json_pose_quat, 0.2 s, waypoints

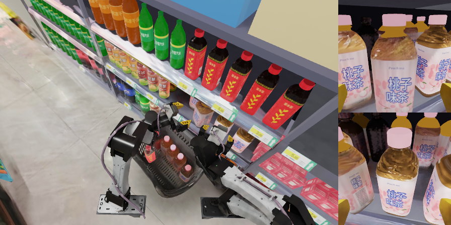R 280 -191 689, 85 -47 -24, -48 -88 2, 91. L 400 -48 655, 38 -92 7, -93 -38 1, 93. Camera -95 28 1405, 55 0 -83, 2 -100 1
{"right": {"position": [0.280, -0.191, 0.689], "rotation": [0.159, 0.765, -0.192, 0.594], "gripper": 0.091}, "left": {"position": [0.400, -0.048, 0.655], "rotation": [0.412, 0.567, -0.377, 0.606], "gripper": 0.093}}

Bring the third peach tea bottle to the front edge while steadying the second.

{"right": {"position": [0.280, -0.193, 0.690], "rotation": [0.164, 0.763, -0.192, 0.595], "gripper": 0.092}, "left": {"position": [0.401, -0.049, 0.648], "rotation": [0.412, 0.572, -0.378, 0.600], "gripper": 0.094}}
